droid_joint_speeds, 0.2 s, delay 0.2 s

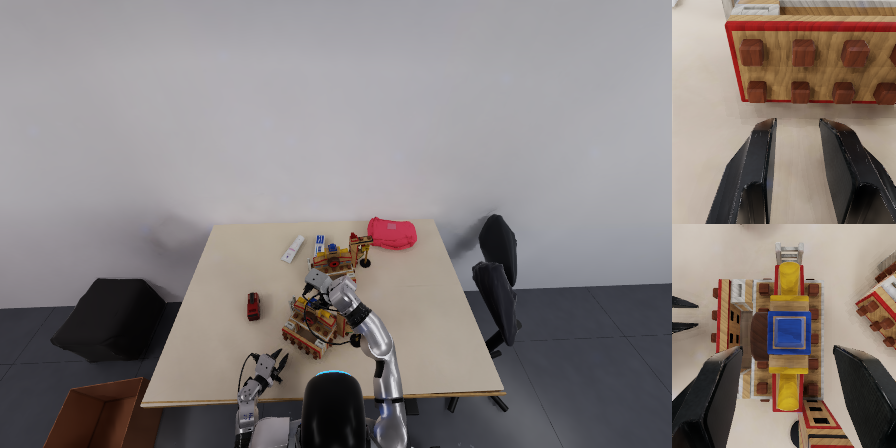R joints -122 -21 58 49 40 77 61, 353 55 230, 22 52 -83, 89 -46 -5, 50. L joints 12 18 17 -26 -14 18 -39, 247 173 45, 85 -45 -26, -47 -88 -1, 24. Camera -61 -8 1004, 70 1 -72, 2 -100 1

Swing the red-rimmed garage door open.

[0.07, 0.07, -0.05, -0.02, 0.01, 0.04, -0.14, 0.37, 0.00, 0.00, 0.00, 0.00, 0.00, 0.00, 0.00, 0.71]
